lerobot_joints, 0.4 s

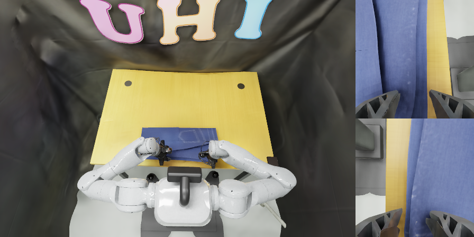R joints -54 -24 33 -136 -20 59 81, 263 -175 66, 7 6 -100, 100 3 7, 30. L joints 74 -32 -52 -130 2 47 -62, 274 77 64, 8 -47 -88, -100 0 -8, 31. Camera -94 22 1266, 47 1 -88, 3 -100 1
{"right_j1.pos": -53.5, "right_j2.pos": -24.3, "right_j3.pos": 33.1, "right_j4.pos": -135.6, "right_j5.pos": -20.4, "right_j6.pos": 59.3, "right_j7.pos": 80.9, "right_grip.pos": 39, "left_j1.pos": 73.9, "left_j2.pos": -32.5, "left_j3.pos": -52.1, "left_j4.pos": -130.1, "left_j5.pos": 2.0, "left_j6.pos": 46.6, "left_j7.pos": -62.3, "left_grip.pos": 39}

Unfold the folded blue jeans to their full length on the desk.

{"right_j1.pos": -54.9, "right_j2.pos": -24.5, "right_j3.pos": 33.1, "right_j4.pos": -135.2, "right_j5.pos": -20.5, "right_j6.pos": 59.1, "right_j7.pos": 79.7, "right_grip.pos": 38, "left_j1.pos": 74.5, "left_j2.pos": -32.8, "left_j3.pos": -51.6, "left_j4.pos": -129.4, "left_j5.pos": 2.4, "left_j6.pos": 45.8, "left_j7.pos": -61.6, "left_grip.pos": 38}
